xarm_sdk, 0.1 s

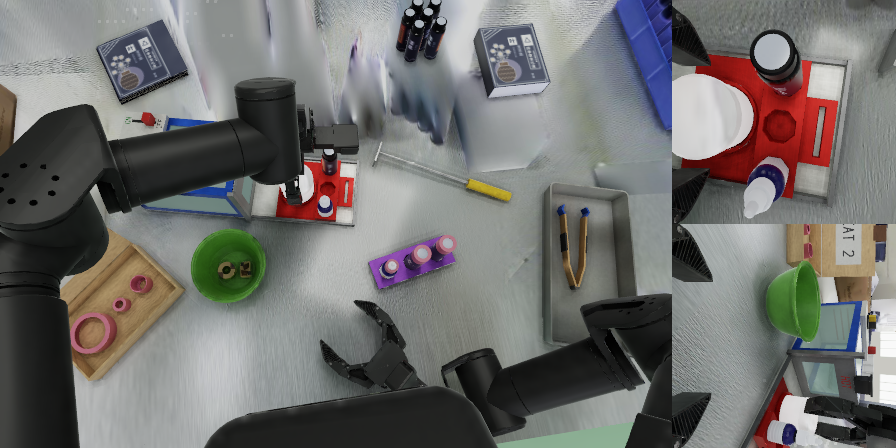R 202 -7 52, 67 67 -33, 71 -70 0, 95. L 492 67 65, 1 0 -100, -100 0 -1, 90. Camera 176 -2 830, 27 -1 -96, -5 -100 0
right.set_servo_cartesian([202.4, -6.9, 52.0, -179.7, -70.9, 45.0])
right.set_gripper_position(746)
left.set_servo_cartesian([492.0, 66.6, 64.9, -179.7, -0.3, -90.0])
left.set_gripper_position(705)

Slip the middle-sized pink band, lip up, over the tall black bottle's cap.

right.set_servo_cartesian([202.4, -6.9, 52.2, -179.7, -70.9, 45.0])
right.set_gripper_position(747)
left.set_servo_cartesian([490.3, 66.5, 74.5, -179.8, -0.4, -89.7])
left.set_gripper_position(709)
